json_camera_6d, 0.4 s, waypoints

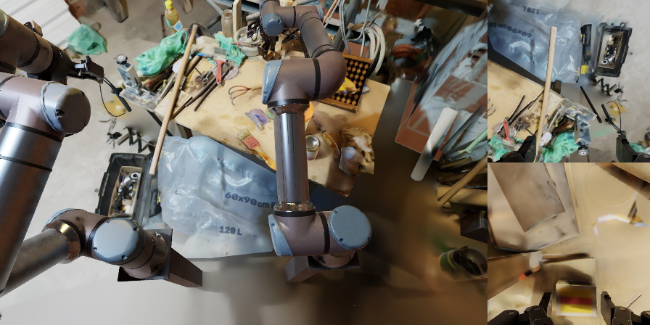R 117 -509 1305, 7 41 91, -60 75 -29, 57. L -418 -214 728, -1 0 100, -100 6 -1, 87. Camera 962, -2 -46 -89
{"right": {"position": [0.117, -0.509, 1.305], "rotation": [0.797, 0.527, -0.294, -0.600, 0.747, -0.287], "gripper": 0.057}, "left": {"position": [-0.418, -0.214, 0.728], "rotation": [0.057, 0.998, 0.002, -0.998, 0.057, -0.013], "gripper": 0.087}}

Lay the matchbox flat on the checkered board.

{"right": {"position": [0.120, -0.504, 1.310], "rotation": [0.798, 0.528, -0.292, -0.599, 0.748, -0.285], "gripper": 0.057}, "left": {"position": [-0.418, -0.214, 0.728], "rotation": [0.057, 0.998, 0.002, -0.998, 0.057, -0.013], "gripper": 0.088}}
